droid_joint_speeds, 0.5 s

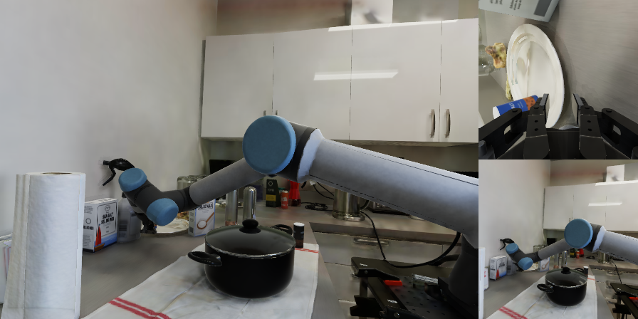R joints -196 -16 42 -143 -130 -218, 893 -275 54, 16 -71 -69, -15 67 -72, 30. Camera 401 528 320, 21 -98 0, -98 -21 4

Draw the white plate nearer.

[0.01, 0.04, -0.07, 0.06, -0.03, 0.04, 0.65]
